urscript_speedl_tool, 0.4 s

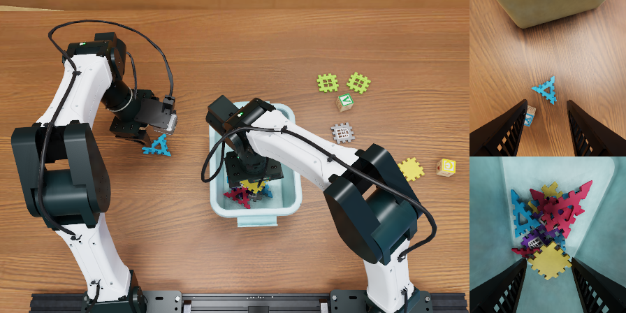R 34 838 254, 5 99 -8, 98 -4 18, 62. L -193 807 353, 29 95 -11, -25 -4 -97, 56. Camera 896, -1 94 34, 100 1 0

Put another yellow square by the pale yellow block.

speedl(in_tool([-0.104, 0.013, -0.132, -0.01, 0.30, -0.02]), a=5) # right
rq_move(109) # right
speedl(in_tool([-0.003, 0.000, 0.002, 0.00, 0.00, 0.00]), a=5) # left
rq_move(109) # left
